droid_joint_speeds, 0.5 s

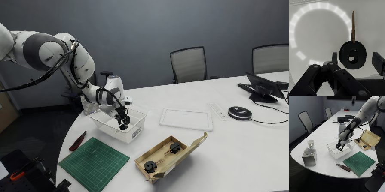R joints 1 65 4 -85 -10 151 19, 671 67 21, 0 0 -100, 17 99 0, 63. Camera 125 -531 631, 72 52 -46, 55 -83 -9

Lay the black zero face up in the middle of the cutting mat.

[0.00, 0.00, 0.00, 0.00, 0.00, 0.00, 0.00, 0.97]
